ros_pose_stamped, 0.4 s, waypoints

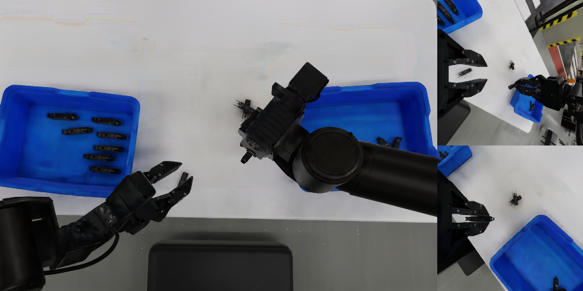R 408 -73 123, 0 -1 -100, -63 -78 1, 14. L 340 84 145, 46 -55 -69, -76 -65 0, 31. Camera 300 8 851, 14 0 -99, 2 -100 0
right_pose: {position: {x: 0.4077, y: -0.0728, z: 0.1233}, orientation: {x: 0.943, y: -0.333, z: -0.001, w: 0.003}}
right_gripper: {position: 0.0136}
left_pose: {position: {x: 0.3401, y: 0.0843, z: 0.1451}, orientation: {x: 0.835, y: -0.386, z: 0.354, w: 0.166}}
left_gripper: {position: 0.0309}

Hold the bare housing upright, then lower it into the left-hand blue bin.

right_pose: {position: {x: 0.3969, y: -0.0372, z: 0.1248}, orientation: {x: 0.926, y: -0.378, z: 0.000, w: 0.000}}
right_gripper: {position: 0.0000}
left_pose: {position: {x: 0.3245, y: 0.0371, z: 0.1533}, orientation: {x: 0.831, y: -0.338, z: 0.409, w: 0.167}}
left_gripper: {position: 0.0317}
